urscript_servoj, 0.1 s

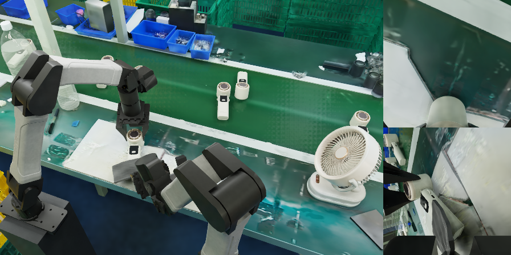R joints 60 88 23 30 14 98, 184 50 49, 60 58 -55, -38 -40 -83, 7. L joints -23 116 87 -57 -5 -46, 331 124 41, 10 6 -99, 39 -92 -1, 51. Camera -269 -307 811, 66 25 -71, 35 -94 0
servoj([1.0522, 1.5324, 0.4069, 0.5200, 0.2397, 1.7141]) # right
rq_move(230) # right
servoj([-0.3971, 2.0252, 1.5170, -0.9931, -0.0910, -0.7972]) # left
rq_move(79) # left

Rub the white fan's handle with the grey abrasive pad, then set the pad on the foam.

servoj([0.9959, 1.5593, 0.5014, 0.4858, 0.1949, 1.6941]) # right
rq_move(255) # right
rq_move(217) # left
